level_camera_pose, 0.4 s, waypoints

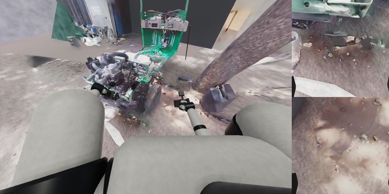R 343 620 524, 14 66 74, 98 -22 1, 89. L -289 550 527, 22 85 48, 93 -3 -37, 89. Base. Camera 1120, 1 73 69, 100 -1 0
R586655381514566574598478501089 L428638382522585548593497463089 B500500500

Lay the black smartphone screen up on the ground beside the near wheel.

L428638382522585548593497462089 B518499492
